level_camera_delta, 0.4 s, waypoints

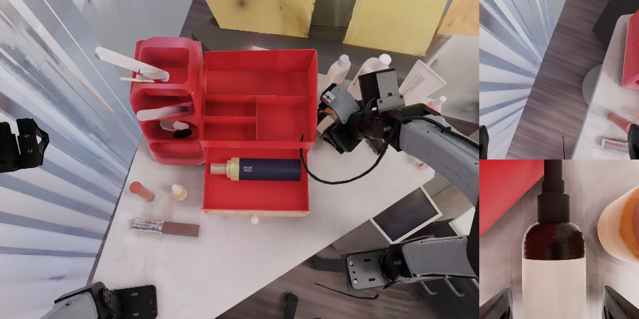R 222 762 303, -30 90 31, 70 -1 71, 62. L -355 502 177, -5 89 46, 99 0 11, 98. Camera 798, 0 96 28, 100 0 0

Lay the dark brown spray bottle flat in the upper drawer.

R501501499500501501460 L500500500500500500500
